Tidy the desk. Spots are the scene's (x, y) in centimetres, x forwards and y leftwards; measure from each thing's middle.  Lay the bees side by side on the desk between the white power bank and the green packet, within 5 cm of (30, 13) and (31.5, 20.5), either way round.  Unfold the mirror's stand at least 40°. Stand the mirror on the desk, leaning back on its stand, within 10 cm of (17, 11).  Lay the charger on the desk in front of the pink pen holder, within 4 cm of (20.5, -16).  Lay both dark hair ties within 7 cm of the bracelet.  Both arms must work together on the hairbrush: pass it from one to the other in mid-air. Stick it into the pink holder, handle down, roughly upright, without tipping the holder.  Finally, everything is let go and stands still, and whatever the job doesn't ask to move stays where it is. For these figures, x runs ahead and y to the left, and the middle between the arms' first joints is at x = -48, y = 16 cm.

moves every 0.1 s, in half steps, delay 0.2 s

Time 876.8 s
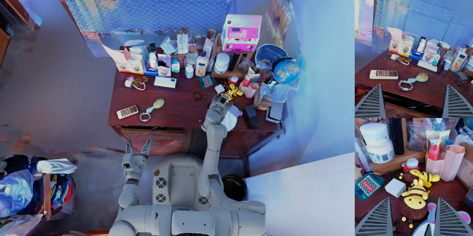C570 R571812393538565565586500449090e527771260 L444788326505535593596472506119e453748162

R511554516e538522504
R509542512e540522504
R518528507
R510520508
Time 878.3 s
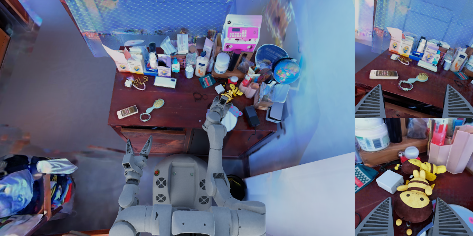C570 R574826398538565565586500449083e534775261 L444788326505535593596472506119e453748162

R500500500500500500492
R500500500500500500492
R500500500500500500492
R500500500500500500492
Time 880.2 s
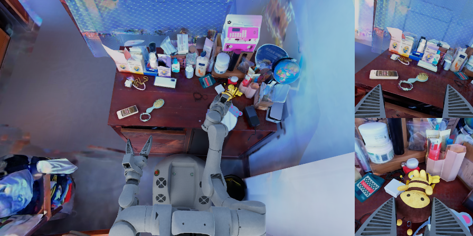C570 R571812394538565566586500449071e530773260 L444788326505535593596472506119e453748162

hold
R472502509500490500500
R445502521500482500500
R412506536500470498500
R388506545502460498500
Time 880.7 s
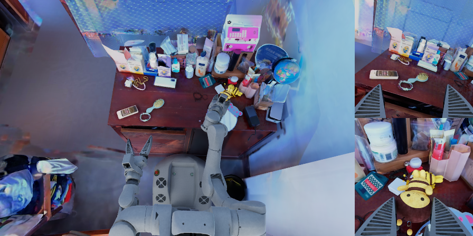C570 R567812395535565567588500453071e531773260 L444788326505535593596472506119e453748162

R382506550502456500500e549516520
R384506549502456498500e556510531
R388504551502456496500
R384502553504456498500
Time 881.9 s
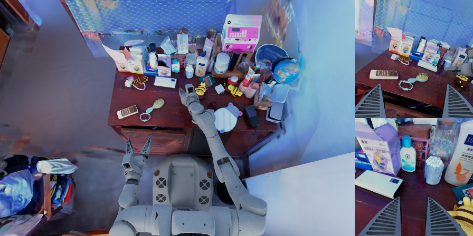C570 R508818416484563576598500521048e546771275 L444788326505535593596472506119e453748162

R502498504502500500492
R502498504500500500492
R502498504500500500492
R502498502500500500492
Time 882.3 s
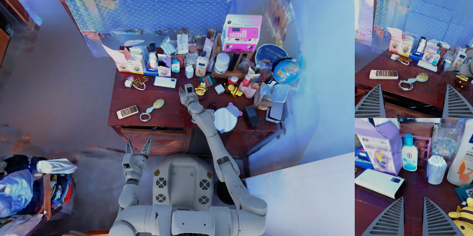C570 R508818417484563576598500521035e546771276 L444788326505535593596472506119e453748162

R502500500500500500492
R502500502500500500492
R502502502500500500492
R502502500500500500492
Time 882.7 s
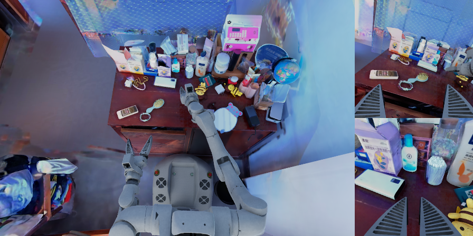C570 R508818417484563576598500521021e546771276 L444788326505535593596472506119e453748162

R502500502500500502493
R502500502500500502495
R502500500500500500495
R502502500500500500495
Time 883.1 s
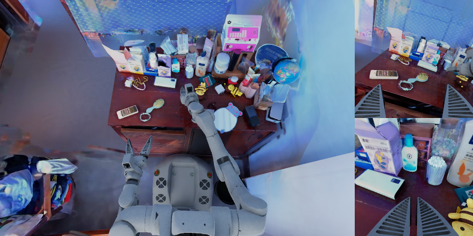C570 R508818417483563576598500521009e546771276 L444788326505535593596472506119e453748162

hold
hold
hold
R512484491500500500520
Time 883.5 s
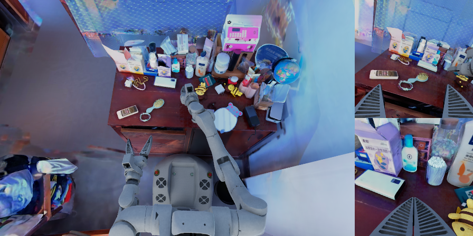C570 R508817417483563576598500522000e546771276 L444788326505535593596472506119e453748162

R521464481500500500520
R543464470500514500530
R560470461498528500519
R558488457496536500532
R556500463496542500525
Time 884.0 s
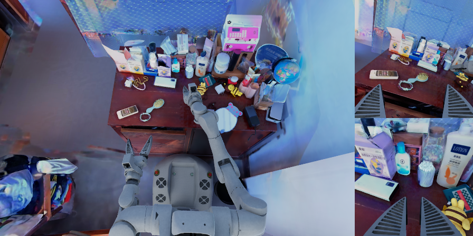C570 R515810414489563577599500514030e545772274 L444788326505535593596472506119e453748162

R550506466496540502532e450496468
R547502470498538504522e461494476
R543502480500530502520
R525502485500520502511
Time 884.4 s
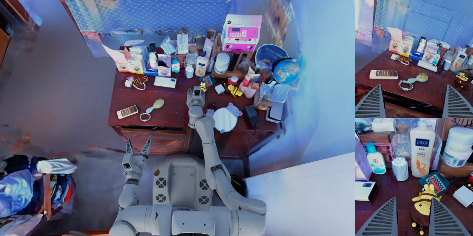C570 R528809407511564576599499486070e534772267 L444788326505535593596472506119e453748162

R514504491498510502506
R506504496
R504502498
R504502498
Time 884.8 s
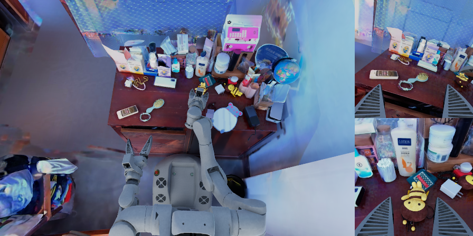C570 R532809405519565574597500474084e530771265 L444788326505535593596472506119e453748162

hold
hold
hold
hold
hold
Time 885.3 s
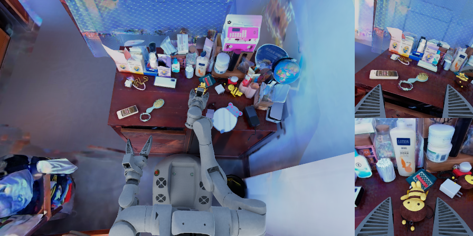C570 R533809405520565574597500474084e530771265 L444788326505535593596472506119e453748162

R500520508500502498500
R503540516500504498500
R503548522
R503548528
R505542524
R505530520
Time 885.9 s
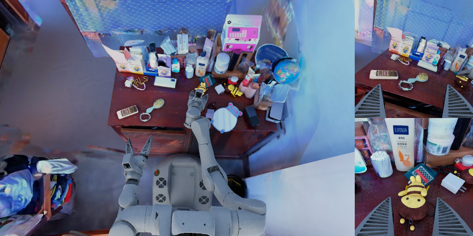C570 R533818407521566572596499472084e531771266 L444788326505535593596472506119e453748162

R503520518
R503514516
R501502512
R498494508
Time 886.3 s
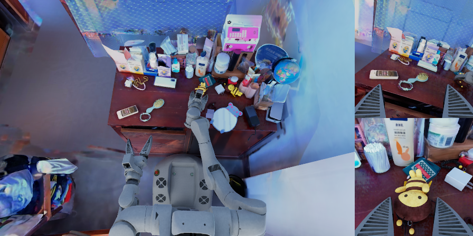C570 R534826409522566572596499472084e533771267 L444788326505535593596472506119e453748162

R498492508
R498492508
R500494504
R500494504
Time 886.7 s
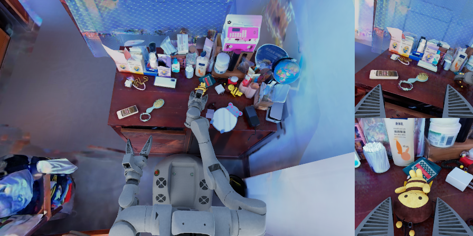C570 R534826410522565573596499472084e533771267 L444788326505535593596472506119e453748162

R500496504
R498496504
R498496504
R498496504
R498496504
R498496504
R500496502
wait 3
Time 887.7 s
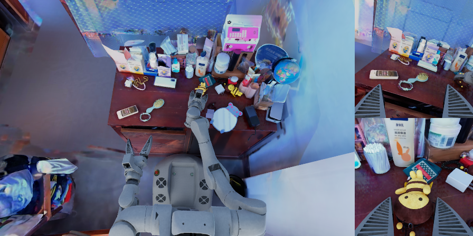C570 R534826410522565573596499472084e533771268 L444788326505535593596472506119e453748162

R500500500500502500495
R500500500500502500495
R500500500500500500492
R502498500500500500492
R502500500500500500492
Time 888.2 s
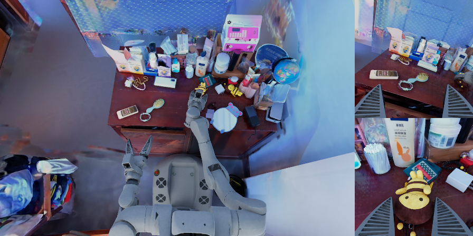C570 R534826410522565573596500472079e533771268 L444788326505535593596472506119e453748162

R500502500500500500492
R500502500500500500492
R500502500500500500495
R500500500500500500495
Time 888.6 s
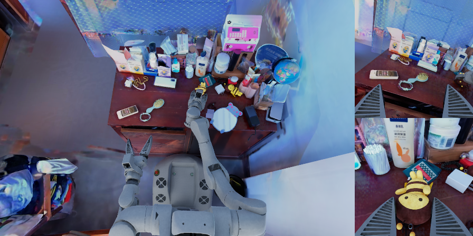C570 R534825411522565573596500472072e533771268 L444788326505535593596472506119e453748162

R497472488500500500506
R493444478
R489438470
R489440469
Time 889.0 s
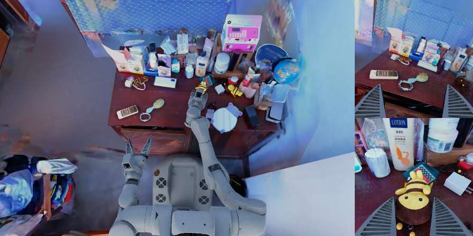C570 R535821410522564574596499472072e533771267 L444788326505535593596472506119e453748162

R493468480
R498496490
R502508494
R502508494
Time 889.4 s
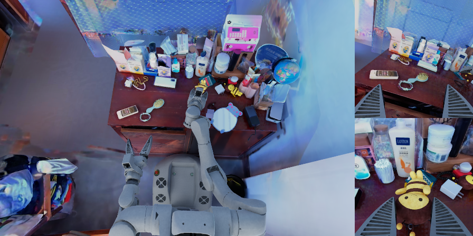C570 R533810406522564574596500472072e530770266 L444788326505535593596472506119e453748162

R500508494
R500508494
R500508494
R502508494
R502508494
R502506496
R500504496
R500504496
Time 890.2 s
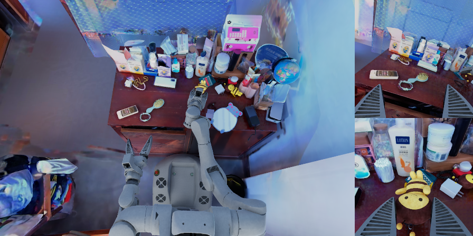C570 R533811406522564574596500472072e530770266 L444788326505535593596472506119e453748162

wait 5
R480502511500492500500
R459504520502484500500
R430502537504472500500
R414504548504466500500
